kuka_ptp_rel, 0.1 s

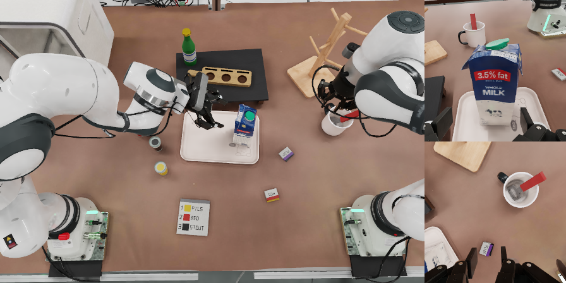R joints 28 -34 2 -154 3 121 60, 308 -335 263, 0 0 -100, -49 -87 0, 36. L joints -60 16 12 -130 -100 138 137, 335 -7 156, -13 -80 -59, -99 17 0, 88. Camera -96 26 1037, 35 1 -94, -1 -100 -2

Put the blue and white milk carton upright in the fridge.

L: PTP_REL {A1 -0.52, A2 1.12, A3 -0.29, A4 1.16, A5 -0.36, A6 0.30, A7 -0.11}
L: GRIP(87.5)
